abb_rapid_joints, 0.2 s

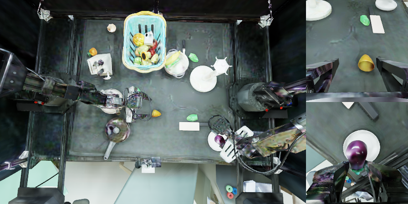R joints 47 -12 48 10 50 87, -211 -318 87, -13 -1 -99, 70 -71 -9, 27. L joints -10 13 47 -11 -32 2, -58 21 79, -6 -86 -50, -100 3 8, 61. Camera -101 7 717, 10 -1 -99, 3 -100 1
T_ROB_R: MoveAbsJ [46.5,-12.0,47.6,9.6,49.9,87.2], vmax, fine, tool0;
T_ROB_R: g_MoveTo 27.1;
T_ROB_L: MoveAbsJ [-10.2,12.8,47.1,-11.0,-31.6,1.9], vmax, fine, tool0;
T_ROB_L: g_MoveTo 61.2;

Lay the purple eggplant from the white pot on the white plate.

T_ROB_R: MoveAbsJ [47.9,-8.3,49.9,10.6,45.5,86.3], vmax, fine, tool0;
T_ROB_R: g_MoveTo 0.0;
